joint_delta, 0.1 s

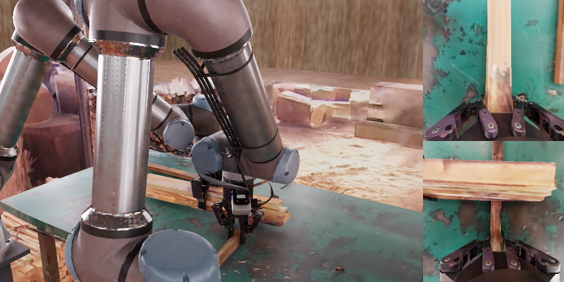R joints 90 -80 134 -144 -90 175, 406 -173 19, 0 0 -100, 10 -99 0, 27. L joints 46 -62 104 -132 -90 43, 517 -8 31, 0 -2 -100, 100 6 0, 60. Camera -405 -634 570, 79 53 -30, 55 -83 0

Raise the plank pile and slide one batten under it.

R506503498499500526473 L502504503492498502459
